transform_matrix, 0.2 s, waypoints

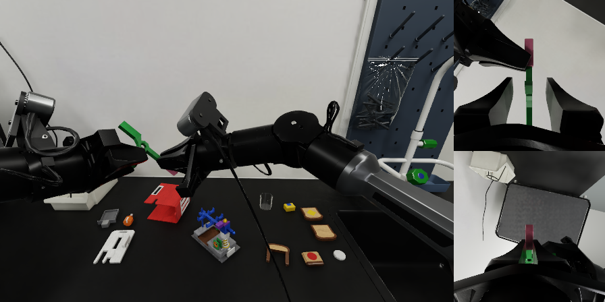R 344 90 367, 25 93 -27, -95 18 -27, 9. L 309 136 382, 82 -54 -19, 32 71 -63, 37. Camera -1 -16 531, 92 0 -39, 0 -100 0
right matrix: 0.201 -0.946 0.255 0.344 -0.323 0.182 0.929 0.090 -0.925 -0.269 -0.269 0.367; gripper: 0.009
left matrix: -0.477 0.325 0.817 0.309 -0.451 0.707 -0.545 0.136 -0.754 -0.629 -0.191 0.382; gripper: 0.037

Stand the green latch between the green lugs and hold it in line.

right matrix: 0.201 -0.946 0.255 0.343 -0.323 0.182 0.929 0.090 -0.925 -0.269 -0.269 0.367; gripper: 0.000
left matrix: -0.477 0.325 0.817 0.309 -0.451 0.707 -0.545 0.136 -0.754 -0.629 -0.191 0.381; gripper: 0.032
